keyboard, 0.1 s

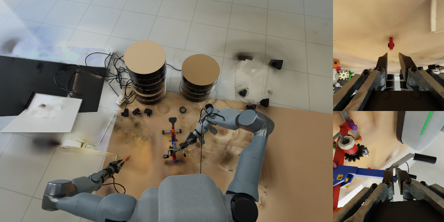R 97 1230 272, -66 52 -55, 5 -69 -72, 9. L -334 1458 221, 41 72 56, -80 0 60, 21. Camera 1517, 0 92 40, 100 0 0

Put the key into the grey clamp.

R> x9 L> f5 w3 x1
